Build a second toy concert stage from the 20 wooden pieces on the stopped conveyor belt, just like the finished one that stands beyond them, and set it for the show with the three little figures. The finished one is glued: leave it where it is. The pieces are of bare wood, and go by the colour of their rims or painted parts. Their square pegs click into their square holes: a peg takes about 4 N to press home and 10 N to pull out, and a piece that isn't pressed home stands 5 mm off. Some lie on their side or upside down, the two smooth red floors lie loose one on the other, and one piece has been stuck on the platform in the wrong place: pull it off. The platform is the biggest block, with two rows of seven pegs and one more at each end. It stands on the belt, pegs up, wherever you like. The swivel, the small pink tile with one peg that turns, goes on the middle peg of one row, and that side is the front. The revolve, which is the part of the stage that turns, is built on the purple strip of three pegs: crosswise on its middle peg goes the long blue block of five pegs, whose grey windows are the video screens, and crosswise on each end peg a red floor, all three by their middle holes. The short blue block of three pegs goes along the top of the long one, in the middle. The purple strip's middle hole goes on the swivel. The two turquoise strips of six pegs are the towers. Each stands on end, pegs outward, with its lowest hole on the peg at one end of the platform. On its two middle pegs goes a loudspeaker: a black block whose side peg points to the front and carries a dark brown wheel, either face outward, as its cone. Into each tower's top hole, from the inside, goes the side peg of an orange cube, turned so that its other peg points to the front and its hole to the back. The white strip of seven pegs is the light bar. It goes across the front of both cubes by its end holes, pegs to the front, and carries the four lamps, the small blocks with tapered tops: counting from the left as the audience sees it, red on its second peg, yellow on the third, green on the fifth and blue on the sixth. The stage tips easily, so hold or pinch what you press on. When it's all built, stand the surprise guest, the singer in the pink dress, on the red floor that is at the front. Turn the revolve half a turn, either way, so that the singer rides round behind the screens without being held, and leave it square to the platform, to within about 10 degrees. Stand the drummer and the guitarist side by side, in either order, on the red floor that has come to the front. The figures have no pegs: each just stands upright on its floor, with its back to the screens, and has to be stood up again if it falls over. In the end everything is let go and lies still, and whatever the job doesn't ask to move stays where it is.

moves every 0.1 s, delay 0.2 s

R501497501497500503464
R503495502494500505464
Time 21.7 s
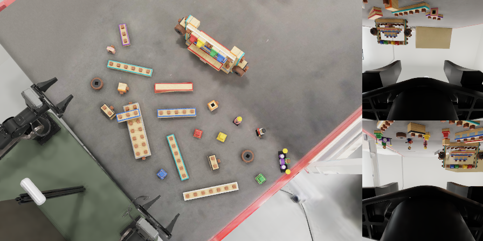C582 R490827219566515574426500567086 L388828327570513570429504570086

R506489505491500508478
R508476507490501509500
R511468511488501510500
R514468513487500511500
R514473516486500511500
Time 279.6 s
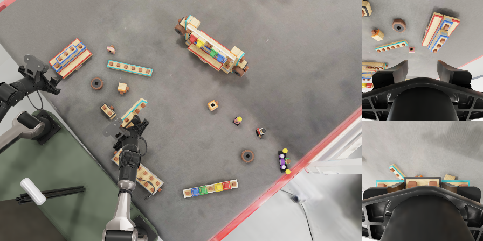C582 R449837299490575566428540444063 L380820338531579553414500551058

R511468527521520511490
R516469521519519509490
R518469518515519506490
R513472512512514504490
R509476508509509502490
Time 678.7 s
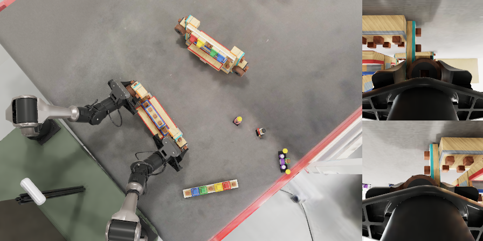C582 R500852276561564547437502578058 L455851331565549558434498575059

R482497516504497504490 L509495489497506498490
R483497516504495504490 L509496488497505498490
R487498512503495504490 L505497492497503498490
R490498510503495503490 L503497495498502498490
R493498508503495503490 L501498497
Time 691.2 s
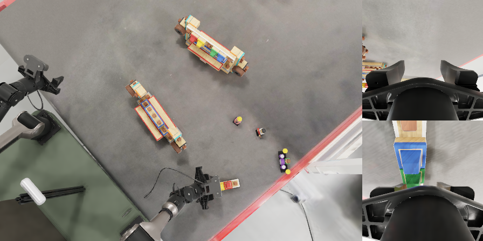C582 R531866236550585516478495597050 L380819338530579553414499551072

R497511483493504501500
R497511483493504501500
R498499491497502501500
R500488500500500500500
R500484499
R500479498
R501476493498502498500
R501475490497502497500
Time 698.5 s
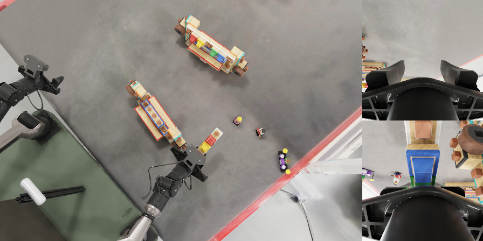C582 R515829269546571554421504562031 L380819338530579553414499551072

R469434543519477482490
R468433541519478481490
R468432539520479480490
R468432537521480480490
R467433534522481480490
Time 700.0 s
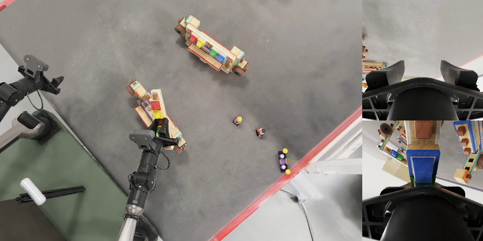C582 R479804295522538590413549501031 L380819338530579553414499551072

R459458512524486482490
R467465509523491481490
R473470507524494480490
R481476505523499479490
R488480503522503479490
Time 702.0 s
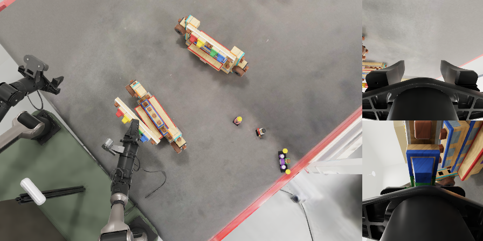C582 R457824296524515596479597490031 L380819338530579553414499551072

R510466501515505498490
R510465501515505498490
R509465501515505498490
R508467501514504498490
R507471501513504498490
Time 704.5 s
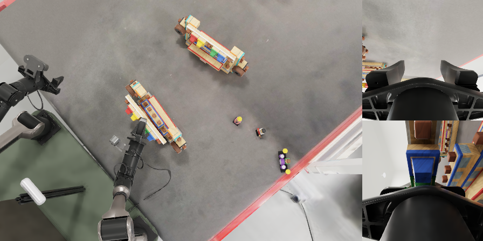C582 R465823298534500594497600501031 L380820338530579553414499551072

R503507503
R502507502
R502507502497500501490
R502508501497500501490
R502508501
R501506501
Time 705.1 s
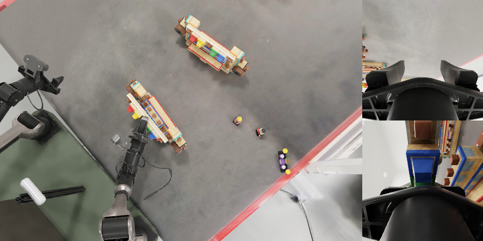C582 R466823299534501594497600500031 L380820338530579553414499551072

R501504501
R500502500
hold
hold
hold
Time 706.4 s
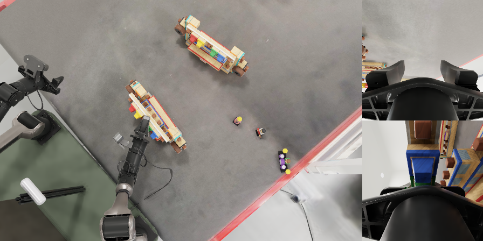C582 R467825300534503594496600499031 L380820338530579553414499551072

R503499502
R503499502
R503498502
R503498501
R503497501
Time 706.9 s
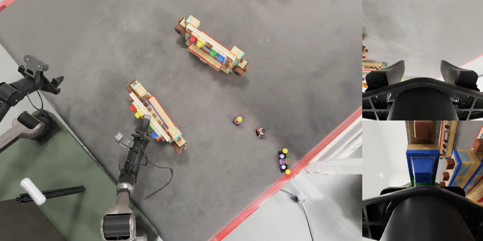C582 R468825300534503594496600498031 L380820338530579553414499551072

R503497502
R503497502
R502497501
R501497500
R501497500
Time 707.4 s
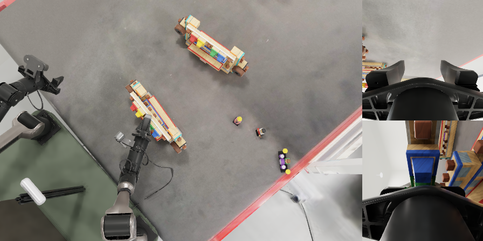C582 R469825301534503594496600498031 L380820338530579553414499551072

R501497500
R502497500
R501498500
R501498500
R501498500
R501498500
R501498500
R501498500
R501498500
R501498500
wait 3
L503499499497499499512
L507499498493497498512
L511497498488493496506
L514496498485490494500
L516496498483488493500
L518497497482488493500
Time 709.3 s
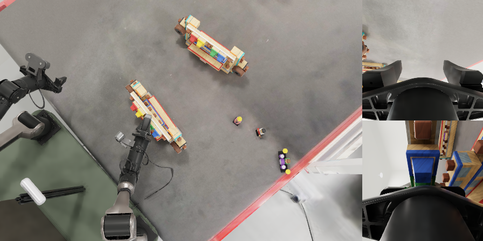C582 R469825301534503594496600498031 L383819338529583547411506545084

L523496498481487492500
L526495499482487491500
L530494500483487490500
L532495500483487489500
L532495499483486489500
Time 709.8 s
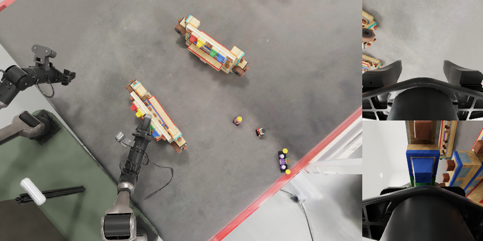C582 R469825301534503594496600498031 L392819339531590531406524524084

L533496498482486489500
L533496496481487490500
L533496494481488490500
L532496492481488491500
L532497490480488491500
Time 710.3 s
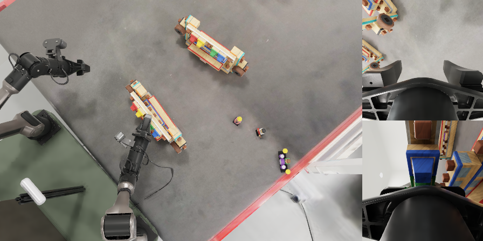C582 R469825301534503594496600498031 L406819342538591517408539498084

L532497488479488491500
L531497486479489492500
L531496484478490493500
L530496482478490493500
L529496480477491494500
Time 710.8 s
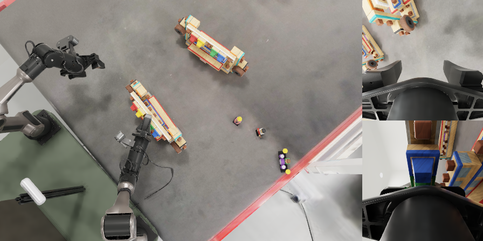C582 R469825301534503594496600498031 L420822342545590502415543470084

L529496479477491494500
L529495478476492494500
L528494477476492495500
L519490479482496495500
L515489478484497496500
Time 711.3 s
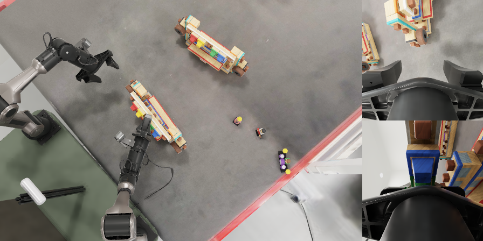C582 R469825301534503594496600498031 L432826339550586485423535446084

L514488478485498496500
L514488478485497495500
L511486479487498495500
L509485480489499496500
L508484481490500496500
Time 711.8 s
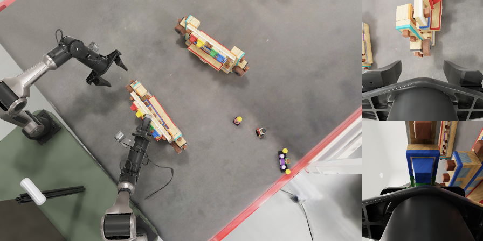C582 R469825301534503594496600498031 L439829337552582476428527436084

L508483481490500496500
L508483481490500495500
L507482481490500495500
L506481481491501495500
L504480482493501495500
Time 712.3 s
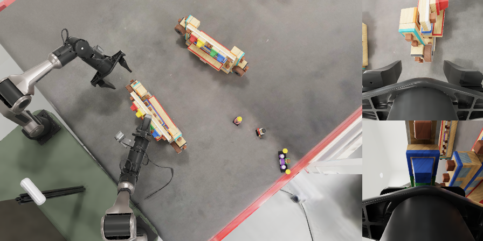C582 R469825301534503594496600498031 L442832336553580471430522432084

L502479483495502496500
L500478484495502496500
L499478485496502495500
L499479484496502496500
L498479484496502496500
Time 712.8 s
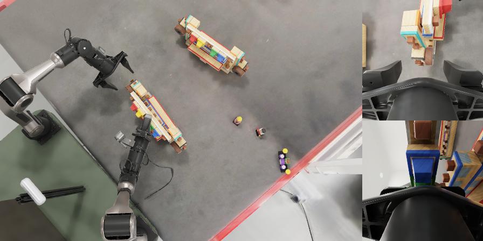C582 R469825301534503594496600498031 L443832336553579470431520431084

L498481486496502496500
L498486489497502497500
L499492494
L499497498
hold
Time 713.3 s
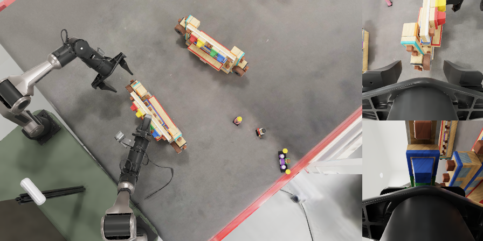C582 R469825301534503594496600498031 L443827332556576467431520431084

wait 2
L507492497501500499500
L515485495501499499500
L528476486501498498500
L536472478500498498500
L533487475498500501500
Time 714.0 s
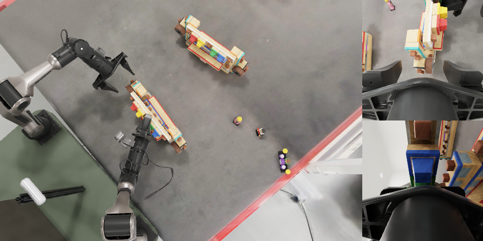C582 R469825301534503594496600498031 L448822330558575468432523431084

L527503479497500503500
L519513486497500503500
L512517496499500503500
L508517503
L506516506500499501500
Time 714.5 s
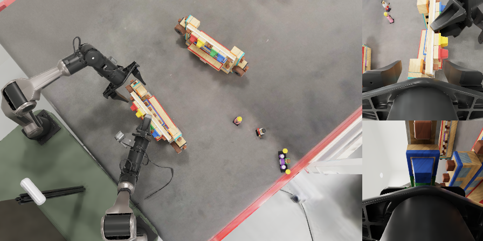C582 R469825301534503594496600498031 L457820320555575462429518432084

L505515506
L504514506
L504514506
L505514506
L505514506
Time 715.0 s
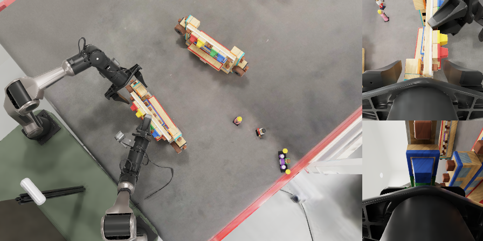C582 R469825301534503594496600498031 L457824320552575460427516434084

L505514506501498500500
L504511506
L504509505
L504507505
L504506505
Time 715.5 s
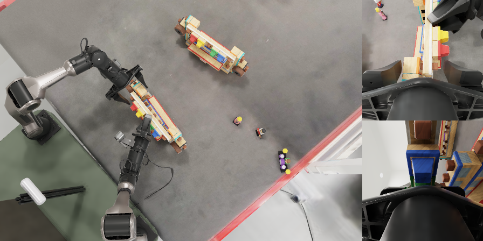C582 R469825301534503594496600498031 L457826320552575460427515434084

L504506505501497500500
L504506506501497500500
L503505505
L501503503
L500502501
hold
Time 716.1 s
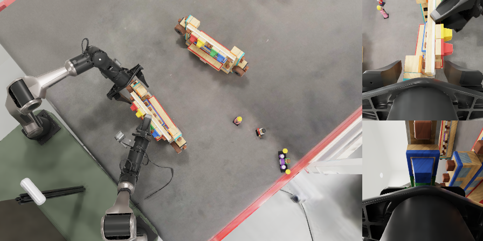C582 R469825301534503594496600498031 L458828321553576461428516432084

hold
hold
L500499500500500500494
L500499500500500500494
L500499500500500500488
L500499500500500500488
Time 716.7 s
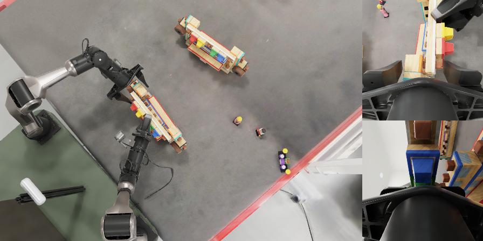C582 R469825301534503594496600498031 L458828321553576462428516432079

L500499500500500500488
L500499500500500499488
L500499501500500499488
R498500501 L500499502500500499488
R497501501 L500499502501500499488
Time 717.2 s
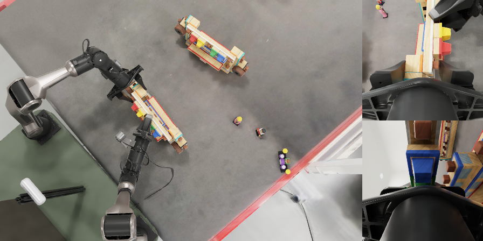C582 R470825301535503594496600498031 L458828321552576461428515433062

R498501501 L500499502500499500494
R498500500 L501499502500499500494
R498500500 L501499502500499500494
R498501501 L500499502500499500504
R498501500 L500499502
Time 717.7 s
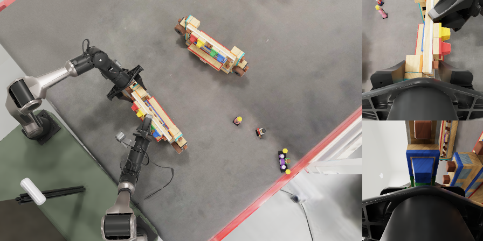C582 R470825301535503594497600498031 L458828321552576461428515433061

R498500500 L501499502
L500499502
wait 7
R500502500500500501515 L500500500500500500523
R500503500499500501515 L499500499500500500523
R500503500499500500510 L499501497500502500514
R500507499497500499500 L499502492501504500500
R497507492497500500500 L500494489501505500500
R494507485497500500500 L500486488502505500500
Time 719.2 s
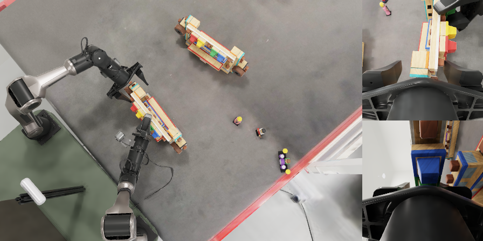C582 R469824301534502594495600500044 L458828323554575462430515430084

R491507472497500500500 L498472489504503498500
R488508463496500499500 L497462490506501495500
R492508471496501499500 L497469489505502495500
R493506485492499504500 L487479498511505496500
R491508496487497510500 L476488506517508498500
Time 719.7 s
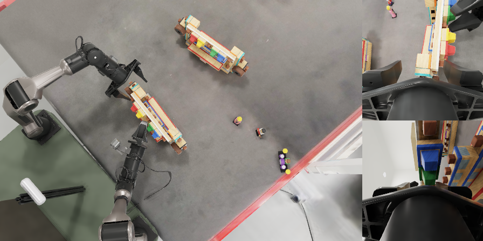C582 R464821292533500595494600502045 L457817324558575468434520428084

R492515499485497508500 L479494504515508500500
R490522504481495510500 L475498507517509501500
R490526507478493511500 L472500509519510502500
R488528507476492513500 L466501511523512502500
R488529505475491514500 L464501513525513503500
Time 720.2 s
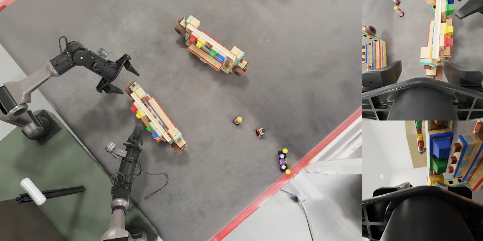C582 R461817293527512595480598493045 L449811329559578481432536436084

R487529502474491514500 L463502513525514504500
R488529500474491514500 L464503513525514505500
R489530497476491512500 L469506510521513506500
R490530494478492511500 L475508507517511506500
R492531491479493509500 L480509505515510506500
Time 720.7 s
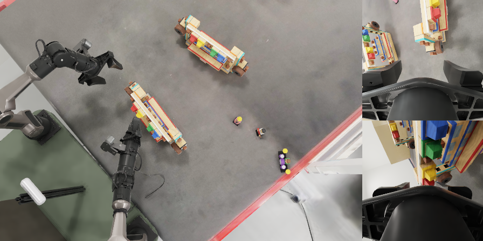C582 R455819296511539592463587467045 L433807336556583500424551460084

R492529490478496507500 L481510505514510506500
R497527491482497505500 L488510503511508505500
R501526492487497504500 L494510502507507505500
R503523490486495507500 L486511505511509507500
R502521489483493511500 L474511508517512509500
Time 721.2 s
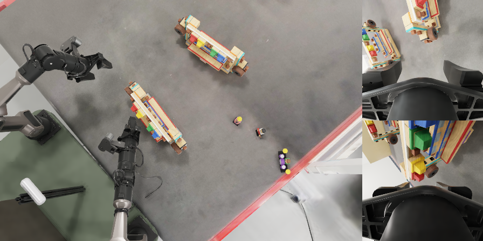C582 R453821295504550586459580455045 L427807337554584506421553470084

R496519486479490515500 L464512509522514511500
R489519482476487518500 L461513509523516513500
R487521476474486519500 L460515508523516515500
R486523471473485520500 L460516508522517516500
R486523467472485521500 L459518506521517517500
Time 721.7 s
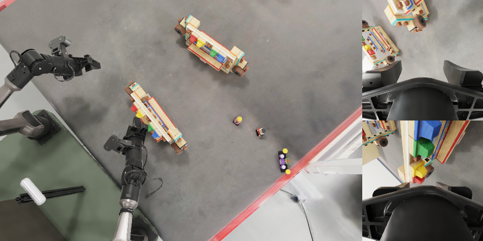C582 R456819293492562578453567442045 L413807339548585519414550492084

R485522464472485522500 L459520505520517518500
R484518460473484524500 L459523502519518519500
R483514457474484525500 L458525501518519520500
R495509466480489523500 L463524502517518520500
R506503477486495522500 L468523503516517519500
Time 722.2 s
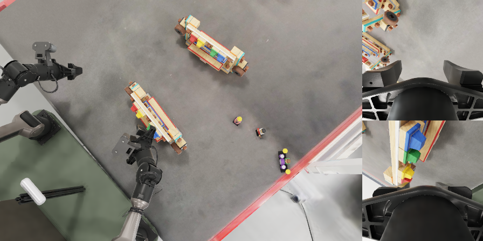C582 R459819284472575560451543424045 L396810337539586532408535518084

R509501485490498520500 L475521504513514517500
R512503489492500517500 L480519507513513515500
R515506490493501516500 L484517510514513513500
R518508491494502515500 L486516512516514512500
R504511491494498515500 L491513513512511511500
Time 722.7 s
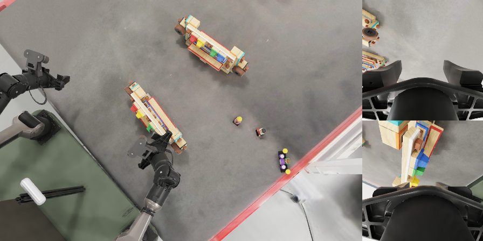C582 R473815282473575560441536428045 L385815334533585541408519535084

R504512490494499516500 L493513513512510511500
R508513489494500516500 L493513513512510510500
R516513488495502516500 L492514513513511511500
R503513489495499516500 L495512513510510510500
R500518487494499517500 L499510512507507509500
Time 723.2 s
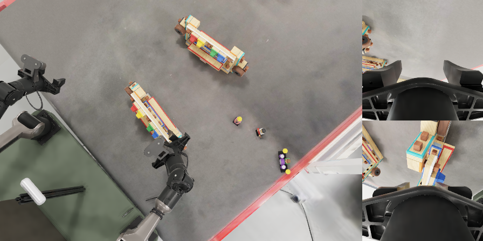C582 R489814281481574564432537437045 L380818335533581549411508545084

R500521486494499518500 L501508512505506508500
R502522486494499518500 L502507512504505507500
R498522487495499518500 L502507512503505507500
R490518490496496518500 L502507511503505507500
R483520492495495519500 L501506509503504506500
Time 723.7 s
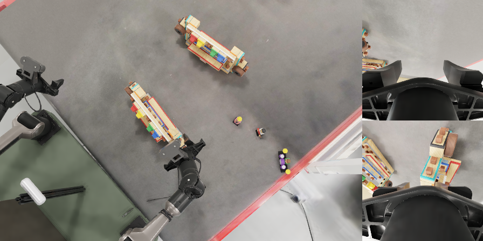C582 R500818278486576564424533444045 L380818335532579552412504548084

R478522493495494519500 L501506506501502504500
R475522493495493520500 L501504503
R474522492495493520500 L501502501
R474522492495494520500
R472522492495493520500
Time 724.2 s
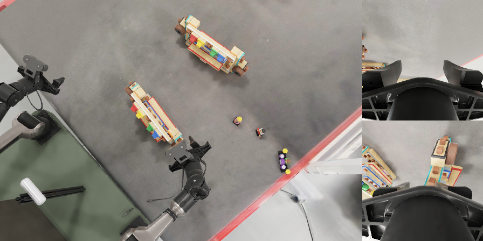C582 R503821277486577563422530445045 L380819337530579553414499551084

R472522492495493520500
R472520492496493520500
R472517492496493519500
R471514493497493518500
R470512494497493518500
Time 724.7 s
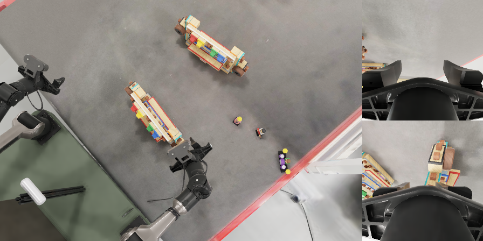C582 R504825276484578561420526446045 L380820337530579553414499551084

R471512494497493518500
R471511494497493517500
R473509494498493515500
R476504494498493512500
R480501494499493509500
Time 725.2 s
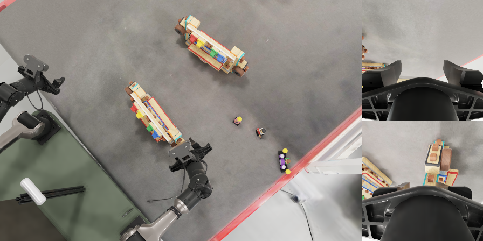C582 R502828276479577560418519446045 L380820337530579553414499551084

R485500495499494506500
R489500496499495504500
R493500497499497502500
R496500498
R498500499
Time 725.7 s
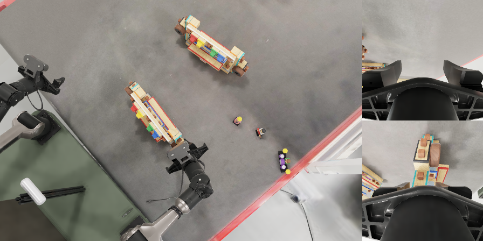C582 R497828275470576558420513442045 L380820337530579553414499551084

hold
hold
R499500500500500500539
R500500500500500500539
R492500508499498501524
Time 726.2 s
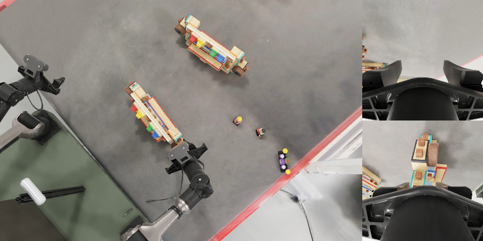C582 R497828275469576558420513441059 L380820337530579553414499551084

R485500514499497502505
R485500515499497502500
R487499515499497502500
R490498515
R492498514499499501500
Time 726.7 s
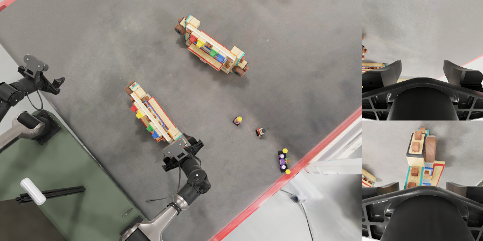C582 R492829278466576556422510438083 L380820337530579553414499551084

R493498513
R496498510499500501500
R497498509
R496498509
R496498509499499500500
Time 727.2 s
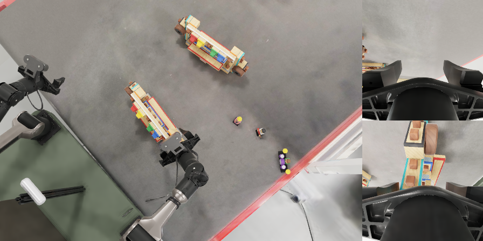C582 R489829282463576554423508437083 L380820337530579553414499551084

R496498509
R498498507
R499498504
R500498503
R500498502
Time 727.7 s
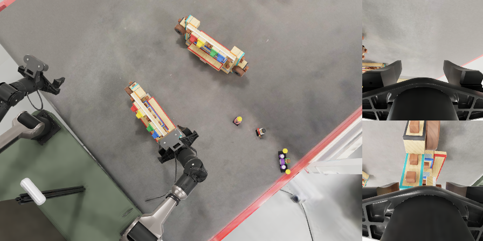C582 R488829284462576553424507436083 L380820337530579553414499551084

R500498502
R501498502
R501499501
hold
hold
